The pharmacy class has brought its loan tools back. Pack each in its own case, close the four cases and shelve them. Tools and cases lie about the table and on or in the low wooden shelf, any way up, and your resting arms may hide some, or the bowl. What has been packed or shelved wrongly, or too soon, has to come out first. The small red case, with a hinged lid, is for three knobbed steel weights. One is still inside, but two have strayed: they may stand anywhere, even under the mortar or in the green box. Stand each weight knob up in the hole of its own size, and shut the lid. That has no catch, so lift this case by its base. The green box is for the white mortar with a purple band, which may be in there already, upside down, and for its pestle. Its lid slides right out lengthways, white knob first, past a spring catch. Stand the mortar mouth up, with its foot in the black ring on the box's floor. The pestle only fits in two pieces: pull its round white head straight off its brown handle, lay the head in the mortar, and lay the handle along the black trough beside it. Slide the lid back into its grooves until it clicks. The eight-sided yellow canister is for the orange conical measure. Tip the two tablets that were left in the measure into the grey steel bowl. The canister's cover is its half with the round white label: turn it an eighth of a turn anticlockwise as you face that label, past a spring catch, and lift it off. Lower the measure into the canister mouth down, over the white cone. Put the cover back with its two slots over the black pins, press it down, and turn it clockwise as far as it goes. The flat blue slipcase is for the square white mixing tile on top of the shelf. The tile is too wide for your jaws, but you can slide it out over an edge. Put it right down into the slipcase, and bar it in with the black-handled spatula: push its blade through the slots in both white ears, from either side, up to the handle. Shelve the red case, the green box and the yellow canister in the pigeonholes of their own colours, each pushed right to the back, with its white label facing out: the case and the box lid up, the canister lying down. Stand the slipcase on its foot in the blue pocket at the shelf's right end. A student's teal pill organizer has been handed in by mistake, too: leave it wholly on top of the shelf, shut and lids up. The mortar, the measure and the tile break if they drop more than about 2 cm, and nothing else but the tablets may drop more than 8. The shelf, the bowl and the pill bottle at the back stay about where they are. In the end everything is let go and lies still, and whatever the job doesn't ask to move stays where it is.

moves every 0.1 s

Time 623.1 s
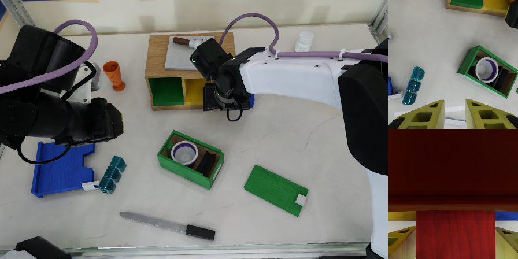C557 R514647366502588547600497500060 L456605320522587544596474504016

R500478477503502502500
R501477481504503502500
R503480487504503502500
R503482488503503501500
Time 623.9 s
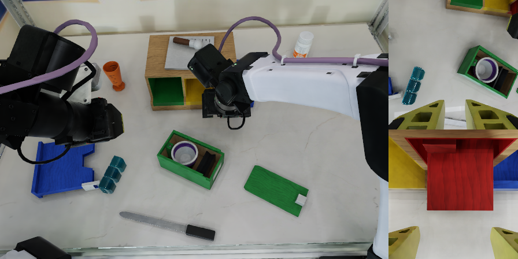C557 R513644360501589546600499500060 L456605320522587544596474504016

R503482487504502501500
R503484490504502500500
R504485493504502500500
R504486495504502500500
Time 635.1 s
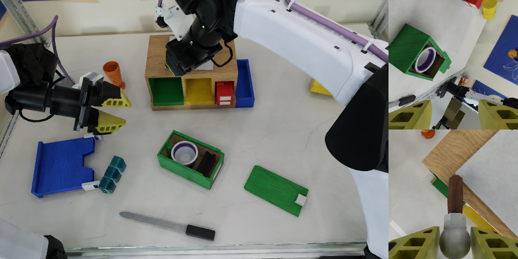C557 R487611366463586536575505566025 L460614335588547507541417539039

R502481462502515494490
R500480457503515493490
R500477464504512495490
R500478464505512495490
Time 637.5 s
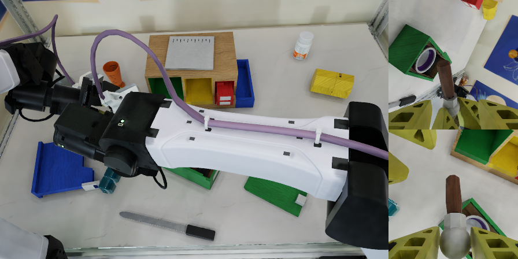C557 R472618326495576565592478532025 L460613335588547507541418539039

R505497501505502497490
R505496501504501497490
R505496501504501497490
R505497501504501497490
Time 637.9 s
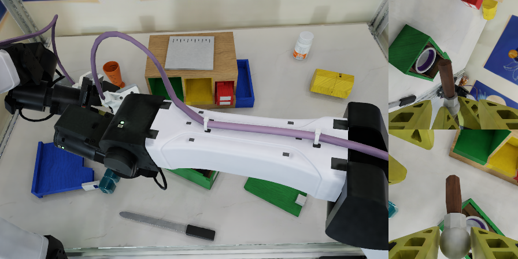C557 R472618326496575566592478531025 L460613335588547507541418539039

R504497500503501497490
R504498500502501497490
R504500500
R503500500
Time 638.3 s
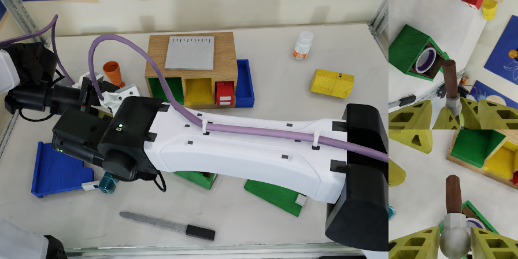C557 R472617327497573569593476529025 L460613335588547507541418539039

R502500500
hold
R501498499
R500496500
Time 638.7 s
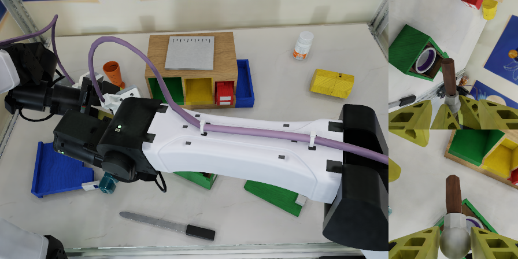C557 R473618326499573568592474529025 L460613335588547507541418539039

R499497500
R499497500
hold
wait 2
L507506500497499499500
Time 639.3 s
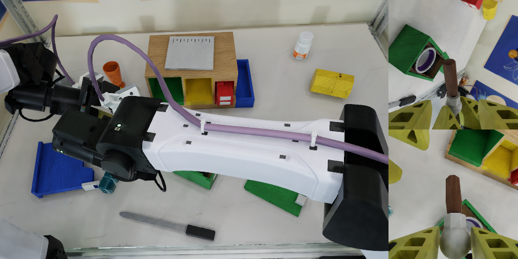C557 R473617327499573569592474529025 L460613335588547507541418539039

L514511501494499499500
L520515501493499499500
L520517500492499499500
L515517501493498499500
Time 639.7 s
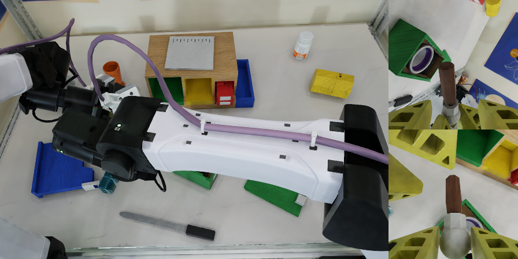C557 R473617327499573569592474529025 L466615334588547504542419542039

L511515502495497499500
L509515502497498499500
L509514501497498499500
L507511501
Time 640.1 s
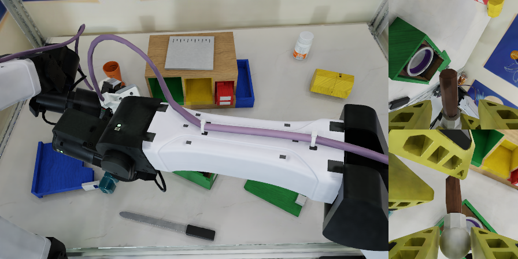C557 R473617327499573569592474529025 L468618335588547503541420544039

L507511500
L508511500499499500500
L509511499
L506509499
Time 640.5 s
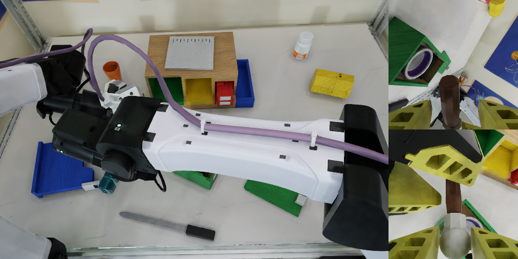C557 R473617327499573569592474529025 L471619334588547502541420544039

L503507500
L501506500
L501506499
L501507498
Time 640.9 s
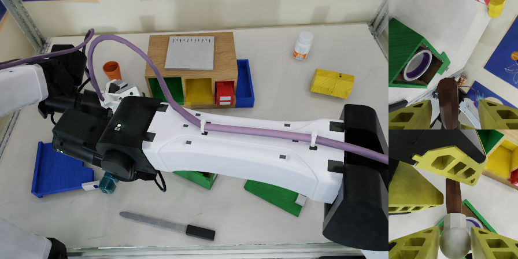C557 R473617327499573569592474529025 L471619335588547503541420544039

L501507498
L500506499
L500503500
hold
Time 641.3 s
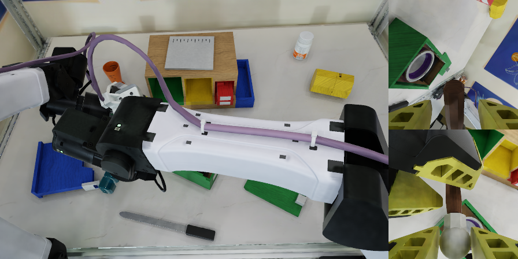C557 R473617327499573569592474529025 L471621334588547503541420545039

hold
hold
hold
hold
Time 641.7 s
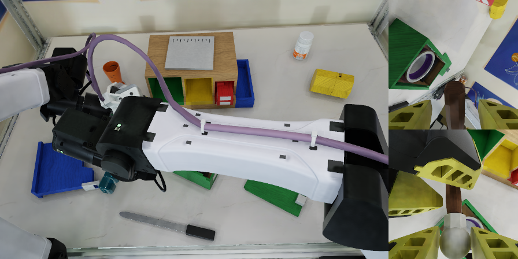C557 R473617326499573568592474529025 L471621335588547504541421545039

L500500500500501500460
L500500499500501500460
L500500500500501500484
L500500500501501500485
L500500501501501500485
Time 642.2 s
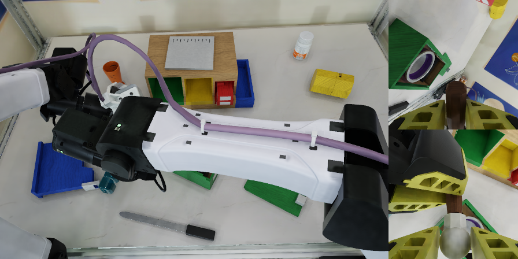C557 R473617326499573568592474529025 L471621335588547504541420545015

L500500501501501500485
hold
hold
hold
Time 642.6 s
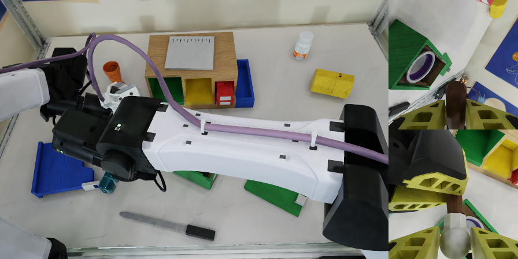C557 R473617326499573568592474529025 L471621334588547504541420544015

hold
R499498496499499500490 L497501505501499501490
R499497492499498500490 L495503509502498503490
R498496489498497501490 L492504512503497504490
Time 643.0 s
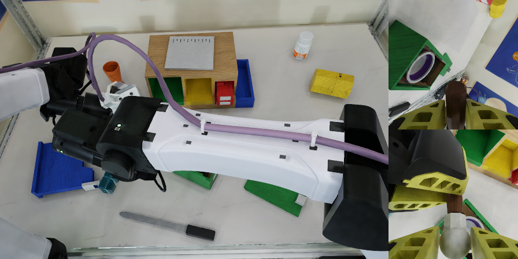C557 R473617326499573568592474529025 L471621335588547504541420543015

R497494486497496501490 L491505516504496505490
R497494485497496501490 L491505515504496505490
R497494483497495501490 L490506517504496505490
R497493481496495501490 L488506520505495506490
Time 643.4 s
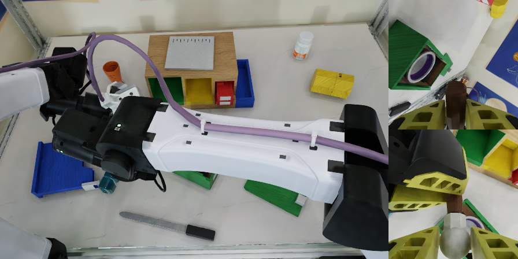C557 R473617326499573568592475529025 L471621335588548503542420544016

R496492479496494501490 L487507522506495507490
R496492477496494501490 L485508524507494508490
R495491475495493501490 L484509526507494508490
R495491477496494501490 L486507524507494506490
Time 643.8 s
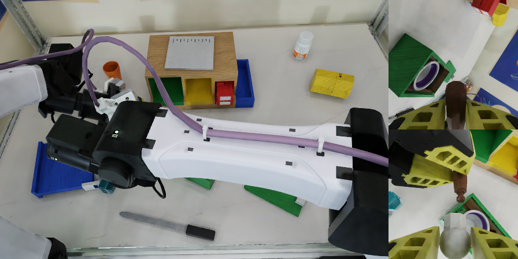C557 R472616323496575567591476533025 L469622337585552507544421542016

R499493487497496500490 L490505517504496504490
R502495495 L493504512503497502490
R502494497 L494503511502497501490
R502494497 L494503510502497501490
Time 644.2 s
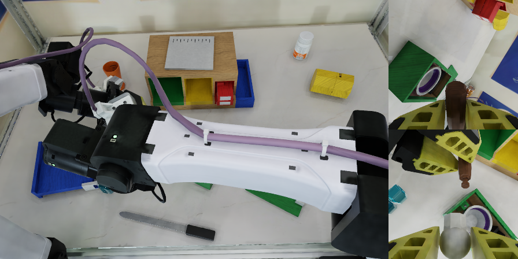C557 R471616320494576565591477535025 L468623339584554509546421541016

R502494498 L494502509502497501490
R502493498 L495502509502497501490
R501494498 L496502508
R501495499 L498502505
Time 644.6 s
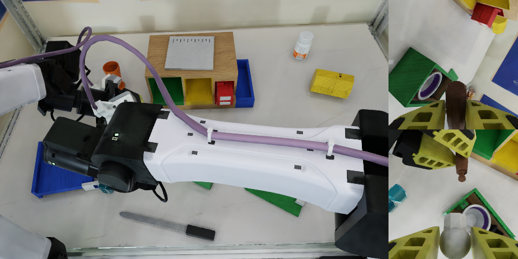C557 R472615319494576564590477536025 L467623341583554512546420539016

R500498499 L499501502
hold
hold
hold
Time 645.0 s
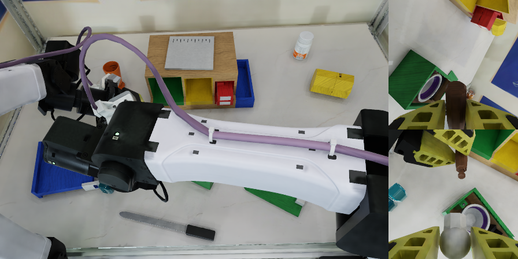C557 R472615319494576564590477536025 L467623342583554512546421540016

hold
hold
hold
R506509508497506503490 L500507506
R512518517494512506490 L500513513501501500490
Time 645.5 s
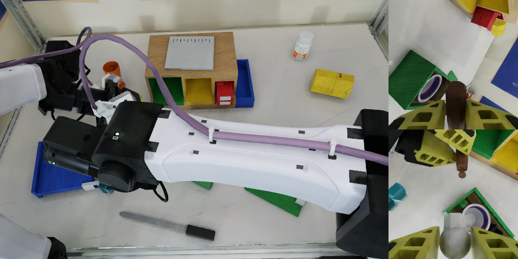C557 R472615319494577563591478536025 L467624342583554512546421541016

R518523517490516508490 L500517517
R522526517487519510490 L500514518
R520525514487520511490 L500508517503501499490
R516523510487520512490 L500506516503501499490
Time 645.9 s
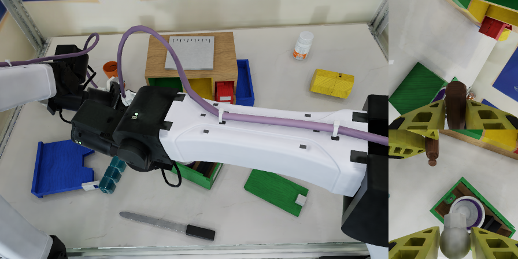C557 R480621323499584555596485523025 L467630346583555511546422543016

R515524512487520512490 L500503512
R516526514487520511490 L501501507
R512522512490516509490 L502498504503501499490
R509521511493513508490 L502497503503501499490
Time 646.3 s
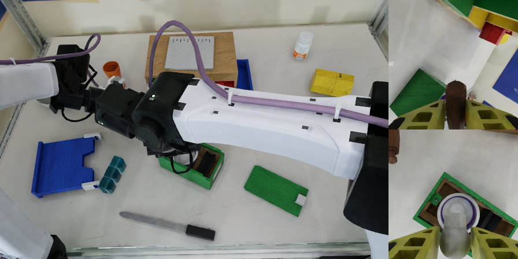C557 R485627327502589545599494509025 L466631348583555512546422542016

R505520507495510507490 L502497503
R504519507496509506490 L502497501
R502518508497508505490 L501498501
R500517508499506504490 L501498501
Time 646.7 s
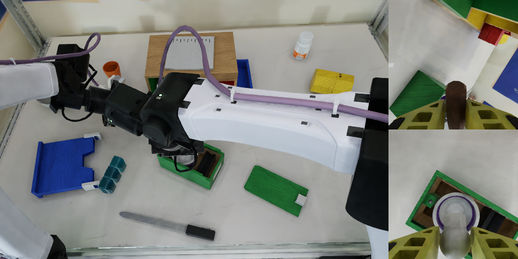C557 R487630327501591542600497503025 L467631349583554512546421542016

R500518506499504503490 L502498500
R500519505499504502490 L501498500
R501518505499504502490 L501498500
R501518505500504502490 L501498500
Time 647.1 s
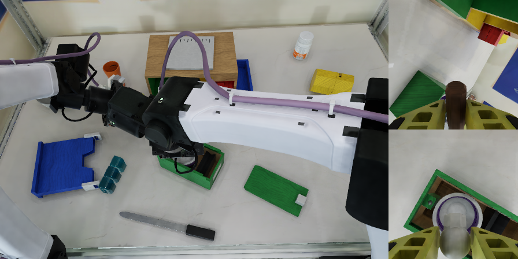C557 R486632327501591541600498503025 L467631349583554512546421541016

R502517505500504501490 L501498500
R501514505500504501490 L501498500
R500511506500504502490
R501511506500503502490
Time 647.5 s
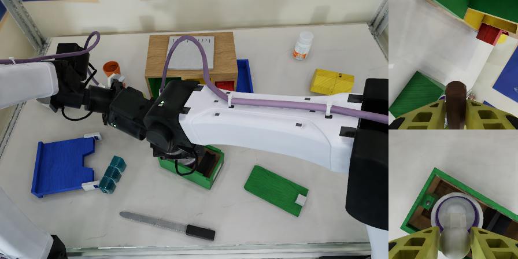C557 R487634327500591541600498503025 L467630349583554512545420540016

R501511505500503502490
R502511505499503501490
R501508505499503501490
R500505504
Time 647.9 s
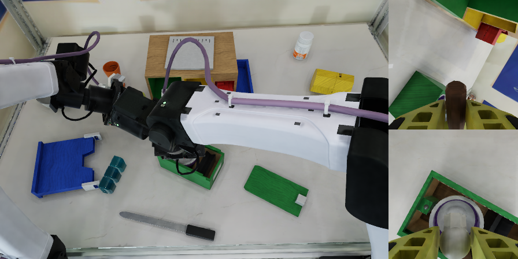C557 R487635328500591541600499501025 L467630349584554512545420540016

R500505502
R500505499
R500505499
R501505499
R501505499
R501505499
R501505499
R501504499
R501504499
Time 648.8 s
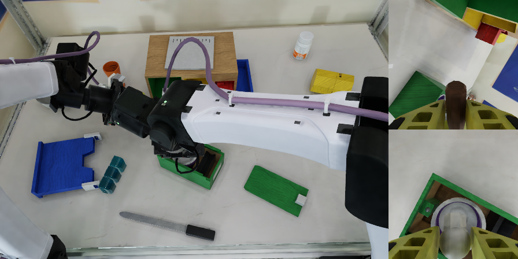C557 R487635329499591541600501500025 L467630349584554512545420540016

R501504499
R501503499
hold
hold
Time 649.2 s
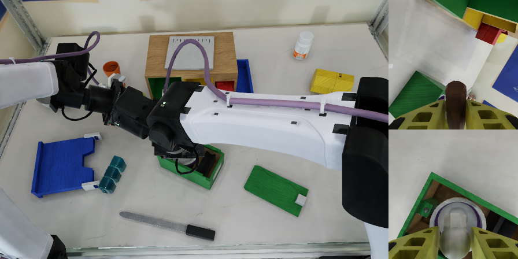C557 R487636329500591541600500500025 L467630349584554512545420540016

hold
R501505500
R500509501501501500490
R500510501
R498509502
R497507503
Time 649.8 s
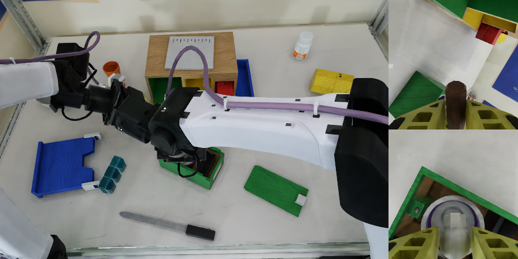C557 R488640328502592540600498500025 L467630349584554512545420540016

R496506504
R496506503
R496507503
R497506503
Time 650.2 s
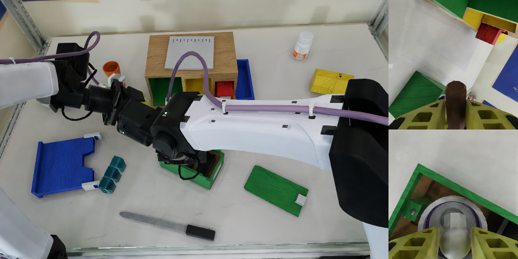C557 R488642328502592540600498500025 L467630349584554512545420540016

R497503503
R497501504
R496499503
R497499503
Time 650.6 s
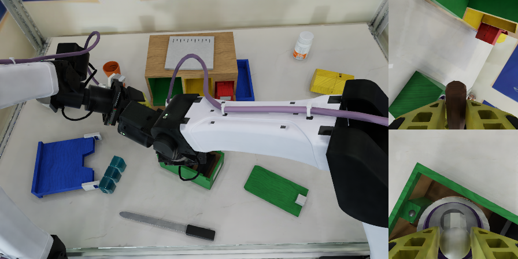C557 R488643328501591540600499499025 L467630349584554512545420540016

R497499503
R498499503
R498499502
R499500502
